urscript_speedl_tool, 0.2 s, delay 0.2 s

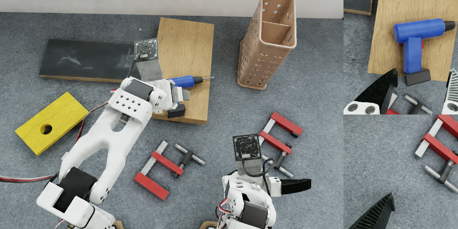R 172 502 120, 21 81 55, 96 -27 4, 110. L 15 457 244, 21 88 42, 97 -25 4, 51. Camera 560, 5 91 42, 100 -5 0

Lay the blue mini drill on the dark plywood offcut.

speedl(in_tool([0.000, 0.000, 0.000, 0.00, 0.00, 0.00]), a=5) # right
rq_move(0) # right
speedl(in_tool([0.007, 0.014, 0.006, -0.01, -0.01, -0.02]), a=5) # left
rq_move(139) # left
